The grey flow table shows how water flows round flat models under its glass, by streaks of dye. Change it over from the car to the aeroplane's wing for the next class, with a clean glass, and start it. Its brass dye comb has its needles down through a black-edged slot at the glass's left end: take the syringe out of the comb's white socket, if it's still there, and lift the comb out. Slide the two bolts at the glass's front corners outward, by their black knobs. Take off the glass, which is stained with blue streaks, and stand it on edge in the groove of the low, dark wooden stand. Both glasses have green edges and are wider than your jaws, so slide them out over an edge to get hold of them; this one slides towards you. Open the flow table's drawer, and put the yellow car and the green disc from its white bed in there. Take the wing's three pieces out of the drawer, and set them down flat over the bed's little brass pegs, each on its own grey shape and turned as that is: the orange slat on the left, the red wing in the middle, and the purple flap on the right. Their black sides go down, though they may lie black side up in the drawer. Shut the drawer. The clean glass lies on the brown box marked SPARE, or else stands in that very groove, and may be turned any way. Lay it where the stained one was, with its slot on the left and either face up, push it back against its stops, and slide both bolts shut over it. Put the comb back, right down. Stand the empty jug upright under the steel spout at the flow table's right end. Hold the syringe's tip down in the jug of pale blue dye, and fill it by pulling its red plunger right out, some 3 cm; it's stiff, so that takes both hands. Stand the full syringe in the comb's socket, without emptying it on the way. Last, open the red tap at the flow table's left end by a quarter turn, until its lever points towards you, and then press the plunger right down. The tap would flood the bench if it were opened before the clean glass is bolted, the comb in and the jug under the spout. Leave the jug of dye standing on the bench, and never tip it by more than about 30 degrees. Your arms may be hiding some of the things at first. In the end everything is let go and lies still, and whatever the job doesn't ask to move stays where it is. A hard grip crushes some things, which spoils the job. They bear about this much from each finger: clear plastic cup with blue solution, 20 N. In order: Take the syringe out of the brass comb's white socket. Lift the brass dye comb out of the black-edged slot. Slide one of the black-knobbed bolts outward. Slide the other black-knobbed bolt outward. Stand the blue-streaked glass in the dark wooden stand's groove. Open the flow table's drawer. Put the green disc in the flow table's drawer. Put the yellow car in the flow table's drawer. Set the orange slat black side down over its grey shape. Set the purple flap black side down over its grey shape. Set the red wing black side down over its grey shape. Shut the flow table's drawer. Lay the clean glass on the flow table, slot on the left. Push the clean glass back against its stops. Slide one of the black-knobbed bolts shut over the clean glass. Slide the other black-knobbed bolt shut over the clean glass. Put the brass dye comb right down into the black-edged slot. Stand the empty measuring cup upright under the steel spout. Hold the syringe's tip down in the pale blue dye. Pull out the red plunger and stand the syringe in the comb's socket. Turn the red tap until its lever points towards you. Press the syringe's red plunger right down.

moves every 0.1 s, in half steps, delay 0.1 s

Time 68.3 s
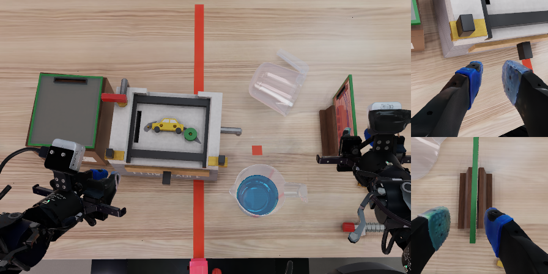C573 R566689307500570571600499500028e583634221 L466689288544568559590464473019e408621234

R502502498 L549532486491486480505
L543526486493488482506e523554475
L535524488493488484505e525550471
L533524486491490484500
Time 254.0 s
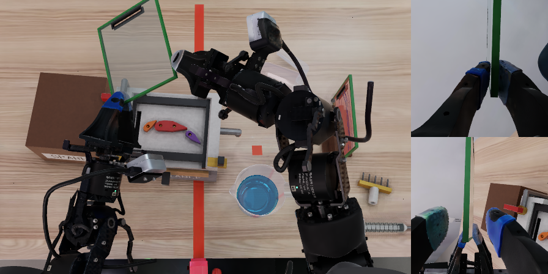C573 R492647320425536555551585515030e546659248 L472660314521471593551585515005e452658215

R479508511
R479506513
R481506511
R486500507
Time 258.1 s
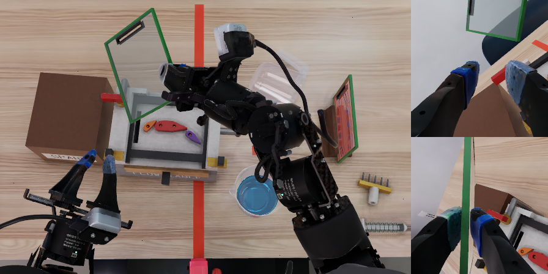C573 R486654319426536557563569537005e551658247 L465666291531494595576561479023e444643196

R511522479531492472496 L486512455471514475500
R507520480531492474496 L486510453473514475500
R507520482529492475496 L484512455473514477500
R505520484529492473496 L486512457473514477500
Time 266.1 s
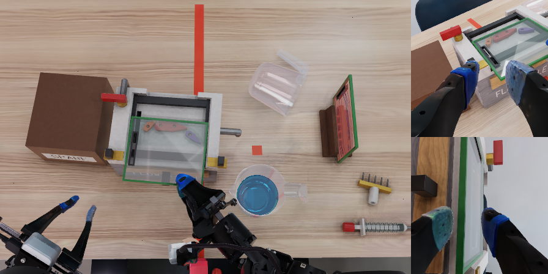C573 R491694287435511575501401515023e564655231 L460670275550514585584518448023e438629189

R513500479
R503500484498500498500
R491496488496500496492
R484496491494500494492
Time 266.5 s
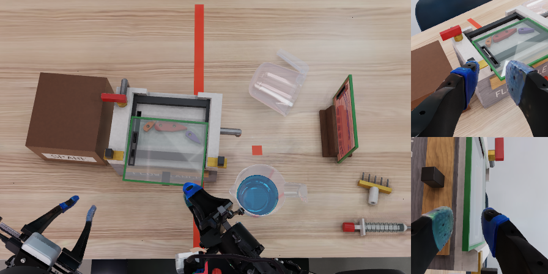C573 R493694284435512575500401516022e566653229 L460670275550514585584518448023e438629189

R474494491492500494488
R467494490490500492492
R463490488492498494495
R465488488492498496500
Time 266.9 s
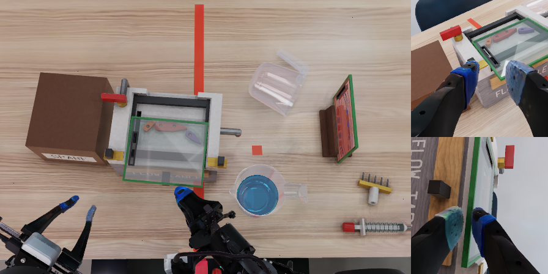C573 R489694283437521574494403522007e565654229 L460670275550514585584518448023e438629189

R478492505
R491492520
R500496536
R502496542
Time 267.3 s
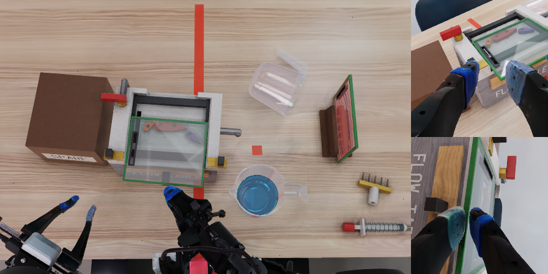C573 R486693284436525573492404526005e564654229 L460670275550514585584518448023e438629189

R502496538
R502496532
R501496528
R501498526
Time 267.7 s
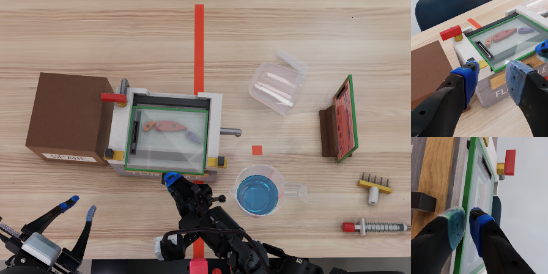C573 R486693289436525573492404526005e563655232 L460670275550514585584518448023e438629189

R501498524
R501498518
R501496518
R501498520
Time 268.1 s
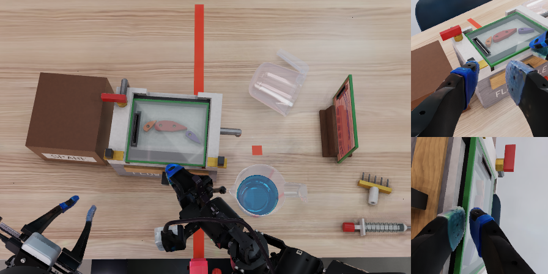C573 R486693293436524573492404526005e563655234 L460670275550514585584518448023e438629189

R501498518
R503496512
R500496506
R500498506
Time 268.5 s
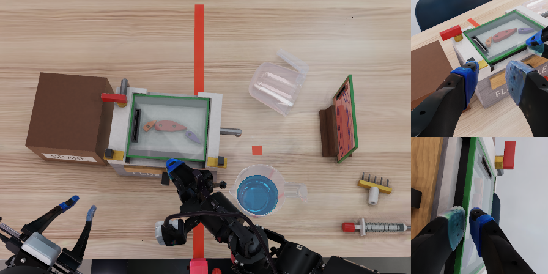C573 R486693295436524573492404525005e563655235 L460670275550514585584518448023e438629189

R500498506
R500496504
R500498504
hold
R500494490 L499504512494504502494
R499490476 L497510526486508507494
R499488470 L494510544479510511488
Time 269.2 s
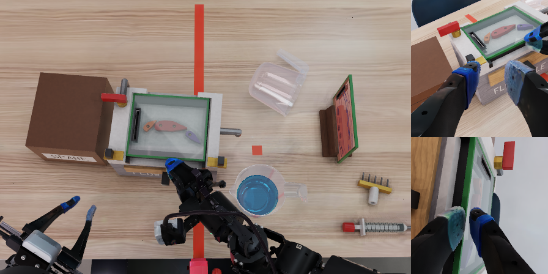C573 R486692295436524573493403525005e563655235 L460672275551519584583516446020e437630190

R500496466 L495508554475514513491
R499500474 L495506558475516513493
R499504482 L493506560475518515500e419502574
R499506488 L495506560475518515500e412490588
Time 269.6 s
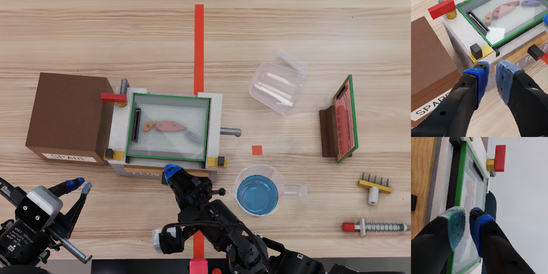C573 R486690292437523574494403525005e564655233 L458676285555539574578510438007e429633198

R500506490 L499510556473522515500
R500506490 L497510554475518515500
R500506490 L493506552481514515500e450482591
R500504494 L496498536490510508500e463476566
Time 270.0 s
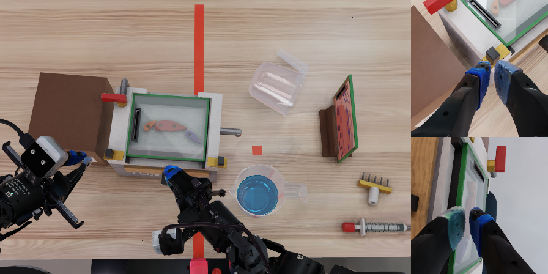C573 R486690291437523574493403525005e564655233 L458679294558557558569502428005e417632213

R500502496 L493500524494508508500
L495506518492504506500
L497512514494502504500
L497512512e491494524
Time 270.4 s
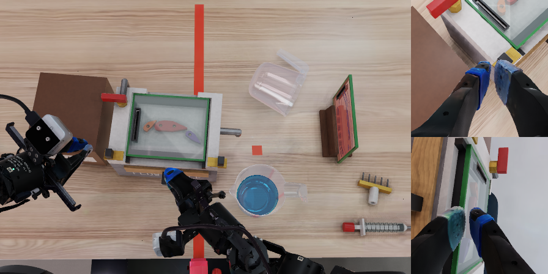C573 R486691290436524573493403525005e564655232 L457680298558563552566501425005e413630222

L496512506498502502500e491486520
L496512502
L496510504
L498516502
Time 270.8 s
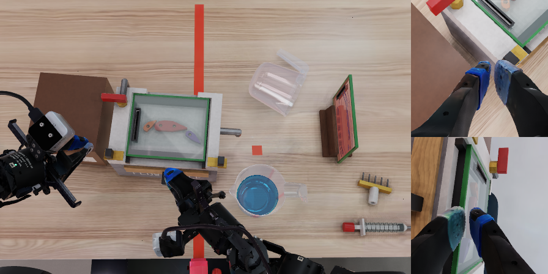C573 R486691290436524573493403525005e564655232 L457682299558564550565501424005e412629225

L500516500
L502512500e496494508
L502506500e494490508
L496504500
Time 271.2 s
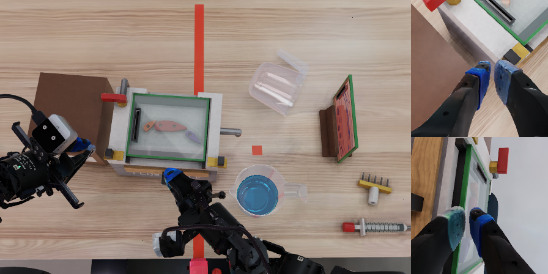C573 R486691290436524573493403525005e564655232 L457685299558564550565500424005e412630226

L496500504
hold
hold
hold
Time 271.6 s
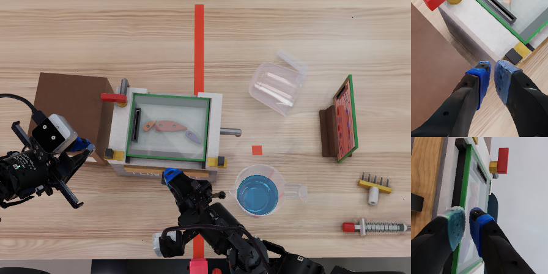C573 R486691290436524573493403525005e564655232 L457685299558564550565501424005e412630226

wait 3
L498512500
L498526500
L500526500
L506518500
L514508501
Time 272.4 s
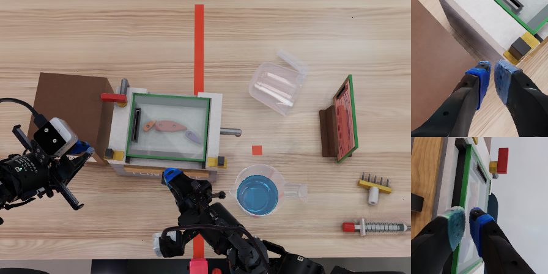C573 R486691290436524573493403525005e564655232 L456689299557565550565501424005e413632226

L518504499e498498508
L524500499e496496510
L522496497
L520494499
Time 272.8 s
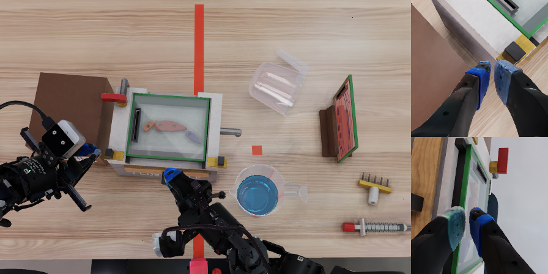C573 R486691290436524573493403525005e564655232 L459690299557565551566500425005e413633228

L520496497
L524496497
L526496497
L522496497
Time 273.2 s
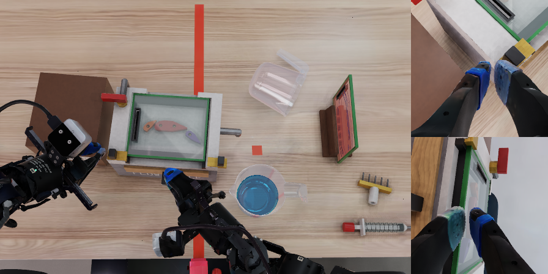C573 R486691290436524573493403525005e564655232 L461690299556565551566501425005e413633228

L514496497
L510498498
L510498498
L508498498
L508498498
L506498498
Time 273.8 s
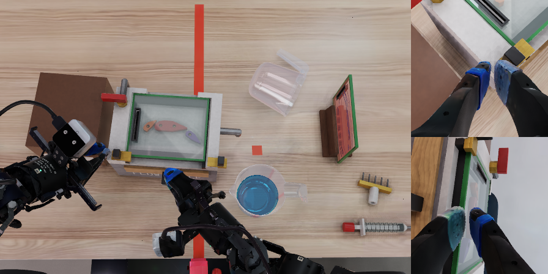C573 R486691290436524573493403525005e564655232 L462690299556565551566501425005e413634228

L506498498
hold
hold
hold
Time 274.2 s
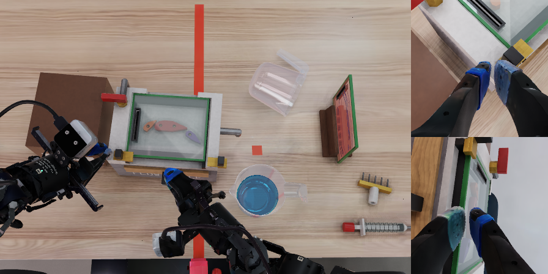C573 R486691290436524573493403525005e564654232 L463690299557564551566501425005e414634228

hold
R522492493494506504500 L492496500
R545484484488512509500 L486490501
R565482483483516513500 L486486501
R575482486481518515500 L488482505
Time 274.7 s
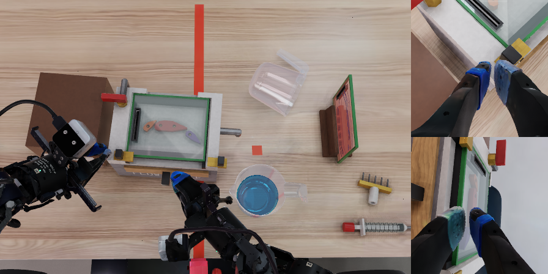C573 R489689289438525574496404529005e566653231 L463689299558564550565500424005e413633228

R562486491485514511500 L492486502
R562488493485514511500 L494486502
R570484497481518515500 L496486500
R556488497486514511500 L496488502
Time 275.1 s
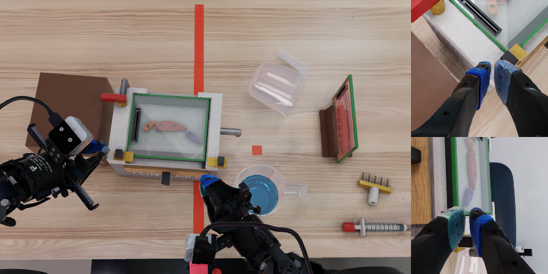C573 R503686286445529578512410542005e576645227 L463685299559564550565500424005e412631228

R556490499485514511500 L506494502498500506500
R566488503479518515500 L516498499496500508500
R552488505486512509500 L516492503
R552490505488512509500 L536492502494504508500
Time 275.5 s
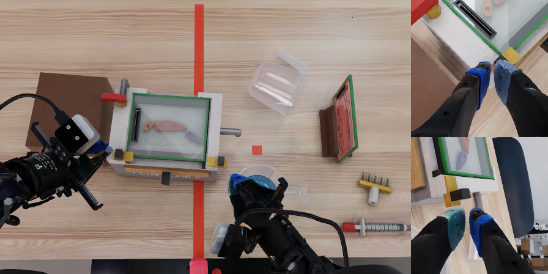C573 R514684286451535580525418551005e582637226 L465684298557566548564501423005e412632229

R560488507483516515500e526456493 L554494501491508516500
R552490507486514511500e519462489 L556484505496508508500
R544492504488512509500 L557482511498506508500
R542492504486512511500 L560488505493508514500
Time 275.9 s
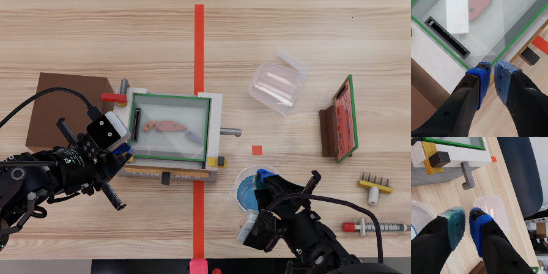C573 R523682287455539580536426556005e587630226 L474684297553574541560501420005e416638233

R551488510486514511500 L578482504493512512500
R551488512485514511500 L580478508493510512500
R549488512485514511500 L580480506493510514500
R547488512486514511500e512456509 L582478506493510514500
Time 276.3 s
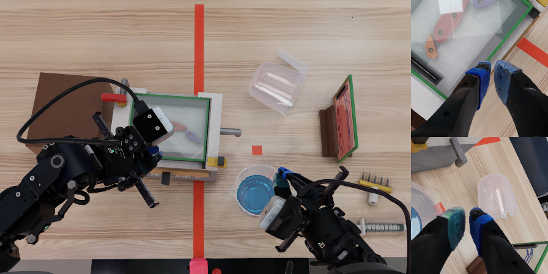C573 R532681289459545580549437560005e590622228 L487683295546584530555500416005e424647243

R545488510486514511500e510456510 L580480504493510514500
R544492506485514511500 L580482504493510512500
R542494506485512511500 L580486500493508512500e566492583
R547490510483514513500 L578486498495508512500e560482579
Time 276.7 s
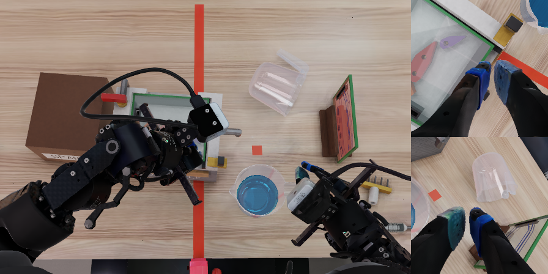C573 R540679290463550578561449561005e592613231 L502681294539590521549499413005e438652257

R545488512483516513500 L564486501497508512500
R537490510488510507500 L550488504498504508500
R532492508486510509500 L536496502498502506500
R532494508485514511500 L524500501e512474535
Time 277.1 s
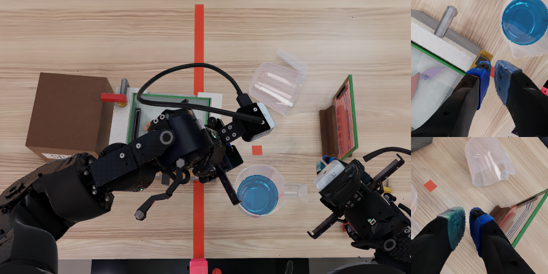C573 R548677292466555576571462559005e593603238 L513679293533593516544500410005e448649267

R530494509488510507500 L514502501500500504500e500470534
R522492509492508506500 L504506510
R520494507492508506500 L501514512
R512496507494506502500 L500512504
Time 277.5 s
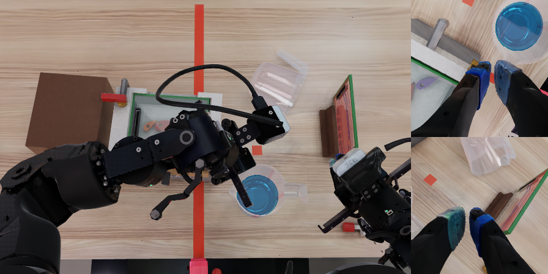C573 R553677292468560573578473556005e592597243 L517680292532594515542500409005e450646272

R508496508 L498512502e491484514
R502496506 L498516502e489482515
R500496504 L490518510
R500498504 L491518512
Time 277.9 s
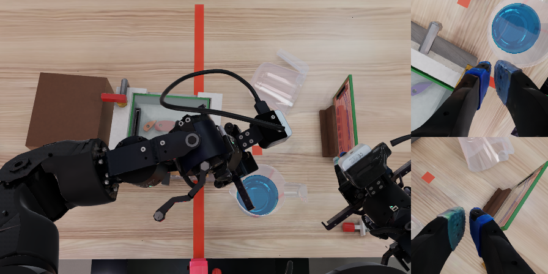C573 R554677293469562572579475556005e591596244 L518682292532593515542500409005e449644273

R500498504 L494514506
L494510504
L494508502
L494506504
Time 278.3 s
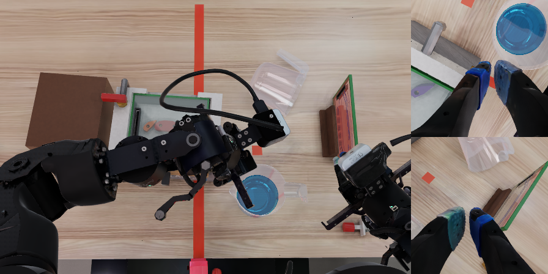C573 R554676293469562572579475556005e591596244 L518683293532593516542501409005e449644273

L494506504
L496504502
hold
hold
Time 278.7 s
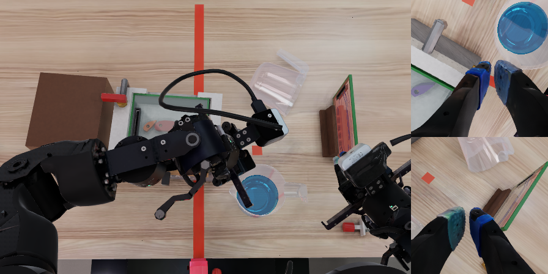C573 R554676293469562572579474556005e591596244 L517684293531594516543500410005e449645273

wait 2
L502514502
L504528502
L502532498
L500526494
L494514496
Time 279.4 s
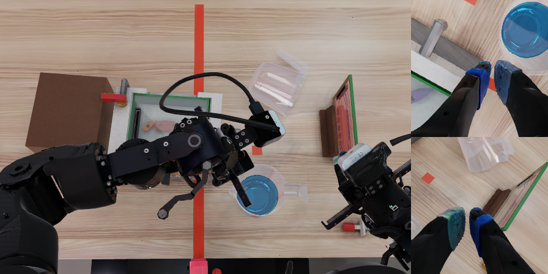C573 R554676293469562572579474556005e591596244 L517689294531594516544501410005e449646272

L488506499
L482502499
L482498499e487508487
L480500499e487508487
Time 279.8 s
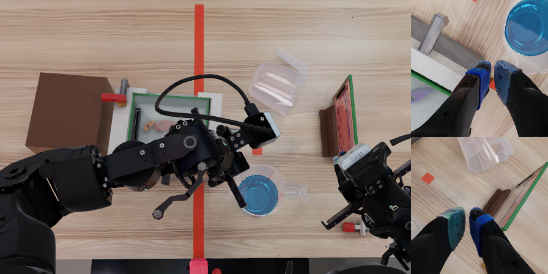C573 R554676293469562572579474556005e591596244 L515690294532593516544501410005e447646271

L486502499
L484502499
L484502497
L480502499
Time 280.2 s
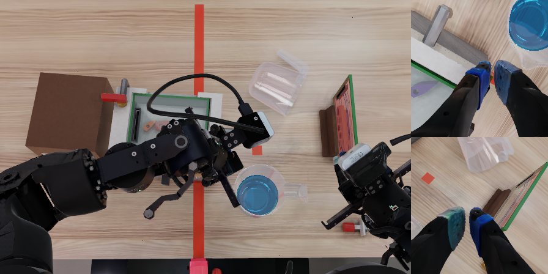C573 R554676293469562572579474556005e591596244 L513690294532593516544501410005e445647269

L484502499
L490502498
L494502498
L496500498
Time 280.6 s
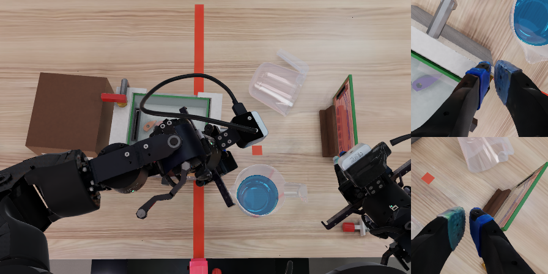C573 R554676293469562572579474556005e591596244 L511690294532593516544501410005e443646269

L496500498
L496500498
L496500498
L496502498
L496502498
R510510498496506502500 L504496498
R518520495490514502500 L510494498
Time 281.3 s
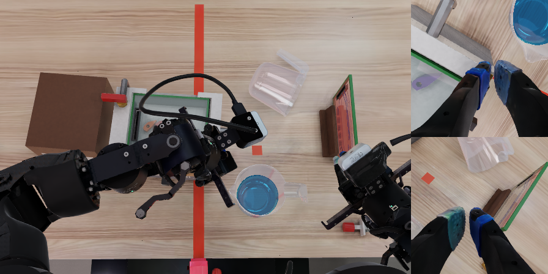C573 R554677293469562572579475555005e591596243 L511689294532593516544501410005e443646269

R530532493482524503500 L512488499
R534538490478528505500 L512482501
R536540490478530505506 L512472503
R536540492478530505506 L512464505
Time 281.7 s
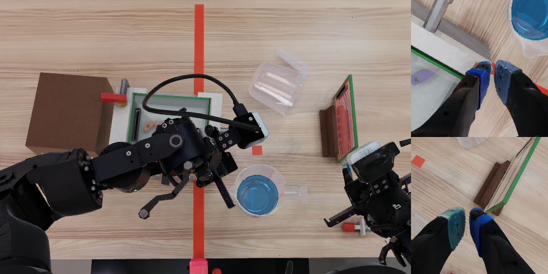C573 R560683291480570568588483544006e592598241 L510689293529595514544500410005e444646269

R534540492478530505518 L514472505
R536538492480530505515 L512484505
R534538492480532507526 L510492504
R536540492478532507518 L510492504e501488512
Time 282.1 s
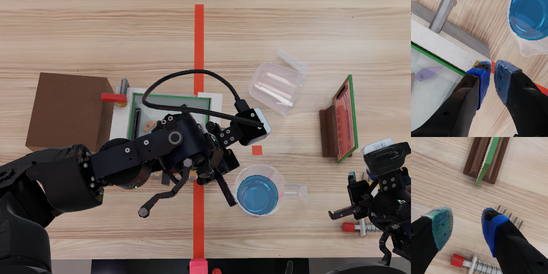C573 R567691289491580559596491527028e593603238 L511686293529594515544500410005e445645270

R534540492478530505527 L510492504e499486512
R536540494480530505519 L508492506
R534538494480532507527 L504494504
R534540494480532507518 L504498500
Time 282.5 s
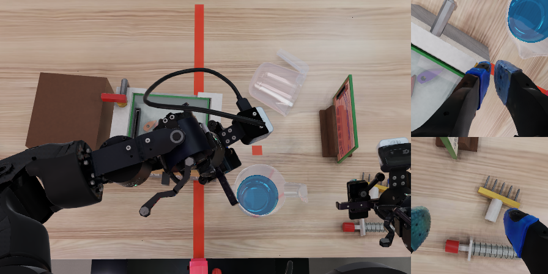C573 R575699286500589546600496507062e593611234 L512685294530594515544500410005e445644272

R530536499482530505516
R526532499484526505507
R514518503492516504500
R510512504496510502500e489530485
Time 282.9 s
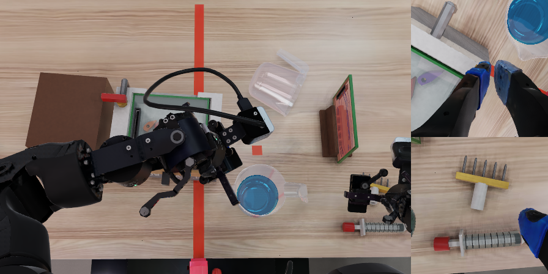C573 R581706285505594534599499489081e591619231 L512685294531594516544501410005e445644272

R508512500494510502500e489534483
R508520498496510502500
R502524498496506502500
R500516502
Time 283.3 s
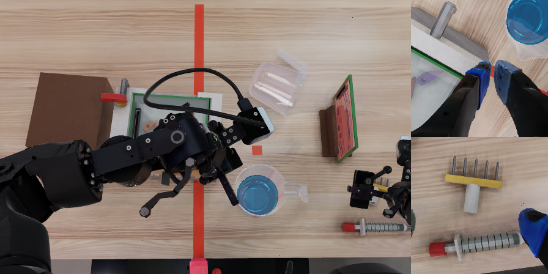C573 R583709285506595530599499483081e589624229 L512685294531594516544500410005e445644272

R498512504
R500514504e488526491
R500516504e486530491
R498516504
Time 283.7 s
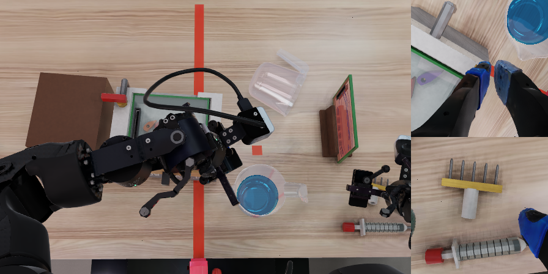C573 R583711286506595530599499483081e588628228 L512685294531594516544500410005e445644272

R498516500
R500508504
R498504500
hold
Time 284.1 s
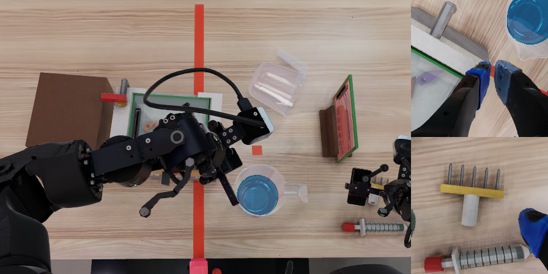C573 R583713287506595530598500482081e586631228 L512685294531594516544500410005e445644272

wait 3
R500506498500504498500
R502510500500510498500
R502512502500512498500
R504510504500512498500
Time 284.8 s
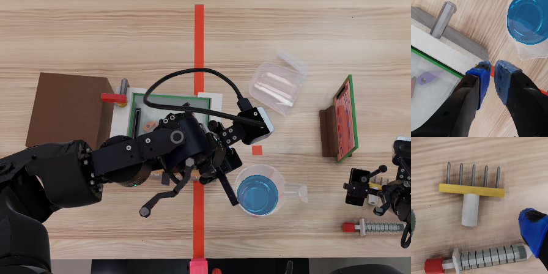C573 R583714287508595530598499479081e586632228 L512685294531594516544500410005e444644272

R504510504502510498500
R502510504500508498500
R502516504
R500518508
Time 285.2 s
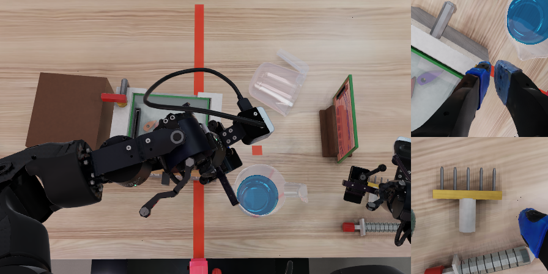C573 R584716287511595529596497473081e584635228 L512685294531594516544500410005e444644272

R500512506
R498510506
R500512508
R500516506
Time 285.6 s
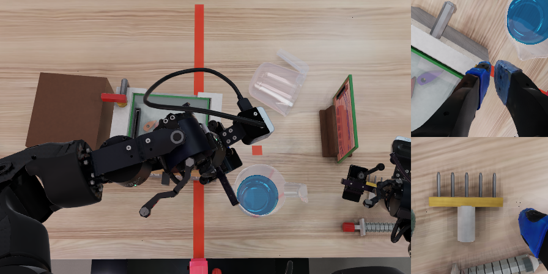C573 R584719288511595529596497472081e583637229 L512685294531594516544500410005e444644272

R498514508
R500512508
R500508506502500500492
R500502504502500500492
